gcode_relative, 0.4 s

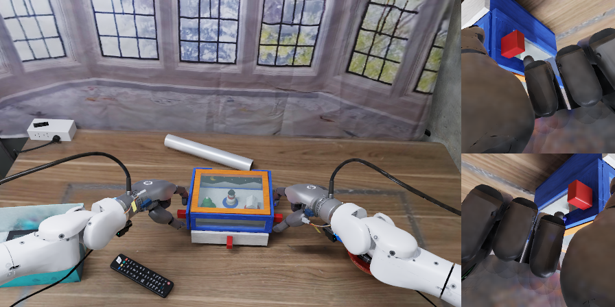R 567 -117 120, 11 30 -95, -99 6 -9, 59, tips -56 -126 238, -53 -201 238, -17 -140 136, 2 -141 135, 18 -144 125. L 573 135 119, 9 -30 -95, 100 0 9, 54, tips -66 133 229, -64 198 229, -28 144 137, -6 148 132, 11 151 128. Camera -40 31 918, 72 -2 -69, 0 -100 3

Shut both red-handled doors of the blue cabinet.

T1 G91 G1 X0.3 Y-2.3 Z-0.2 A-0.2 B0.0 C-0.3 S58.7
T2 G91 G1 X-0.1 Y0.3 Z-0.6 A-0.1 B-0.1 C0.0 S56.1
